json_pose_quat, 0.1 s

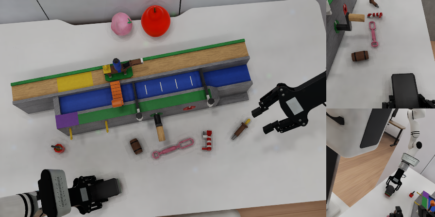R 284 -161 298, -29 83 -48, 76 51 41, 35. L 197 208 30, 10 -62 -78, -99 -16 0, 44. Camera 165 48 932, 25 -3 -97, -12 -99 0
{"right": {"position": [0.284, -0.161, 0.298], "rotation": [0.334, -0.315, -0.801, -0.384], "gripper": 0.035}, "left": {"position": [0.197, 0.208, 0.030], "rotation": [0.218, 0.717, -0.612, 0.254], "gripper": 0.044}}

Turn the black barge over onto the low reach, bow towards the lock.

{"right": {"position": [0.277, -0.155, 0.291], "rotation": [0.332, -0.366, -0.757, -0.426], "gripper": 0.034}, "left": {"position": [0.199, 0.205, 0.048], "rotation": [0.226, 0.721, -0.603, 0.255], "gripper": 0.000}}
